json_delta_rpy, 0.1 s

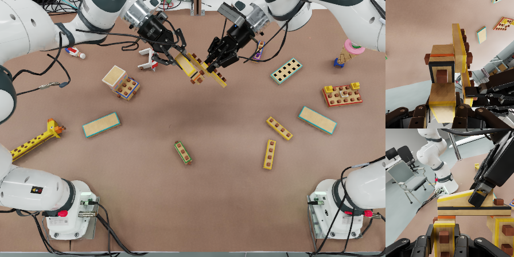R 393 -21 345, -54 71 -45, 84 41 -36, 32. L 414 62 341, -49 -70 -51, 51 -71 49, 32. Camera -89 23 1038, 35 1 -94, 0 -100 -1

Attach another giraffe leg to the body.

{"right": {"position": {"x": -0.5, "y": 0.6, "z": 0.0}, "grip": 0.00}, "left": {"grip": 0.00}}
